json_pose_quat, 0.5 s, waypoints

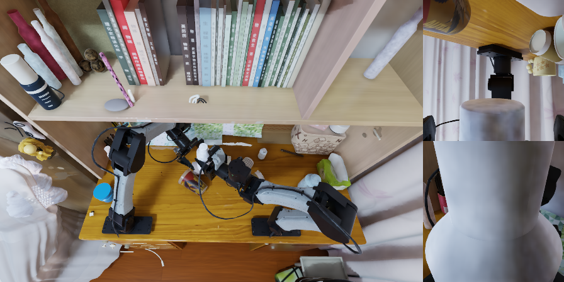R 227 1 218, 63 77 -11, 78 -63 1, 51. L 242 17 149, -57 -65 -50, 76 -65 -2, 86. Camera -150 -37 911, 54 0 -84, 1 -100 1
{"right": {"position": [0.227, 0.001, 0.218], "rotation": [0.284, -0.671, -0.324, -0.604], "gripper": 0.051}, "left": {"position": [0.242, 0.017, 0.149], "rotation": [0.202, 0.783, 0.368, -0.459], "gripper": 0.086}}

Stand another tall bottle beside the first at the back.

{"right": {"position": [0.248, -0.047, 0.210], "rotation": [0.243, -0.703, -0.295, -0.600], "gripper": 0.009}, "left": {"position": [0.281, 0.100, 0.123], "rotation": [0.236, 0.827, 0.353, -0.369], "gripper": 0.087}}
